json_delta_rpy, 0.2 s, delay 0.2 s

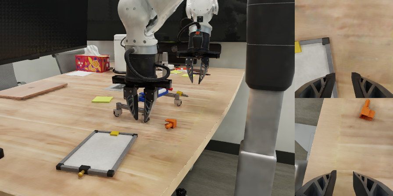R 205 59 126, -5 35 -94, 99 12 -1, 20. L 273 368 85, 0 -1 -100, -100 -6 0, 21. Camera 28 880 294, 39 -88 -27, -91 -40 0

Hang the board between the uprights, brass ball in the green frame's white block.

{"right": {"position": {"x": 14.9, "y": -39.7, "z": -7.5}, "rotation": {"roll": 0.6, "pitch": 0.8, "yaw": 12.9}, "grip": 0.24}, "left": {"position": {"x": 2.9, "y": 12.1, "z": -5.8}, "rotation": {"roll": 0.3, "pitch": 0.0, "yaw": 1.8}, "grip": 0.27}}
